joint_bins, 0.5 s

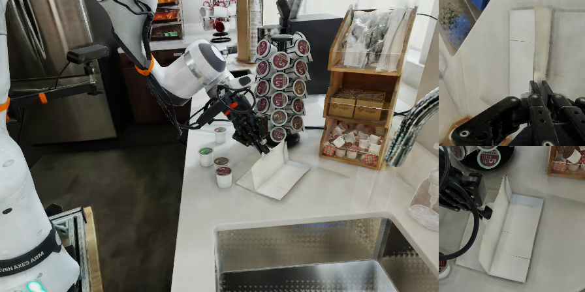R joints 21 16 -5 -123 -56 131 30, 586 34 79, 26 -59 -76, -34 68 -64, 8. Camera 203 -564 493, 34 81 -49, 90 -42 -7

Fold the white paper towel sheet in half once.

132 133 129 128 125 126 138 0
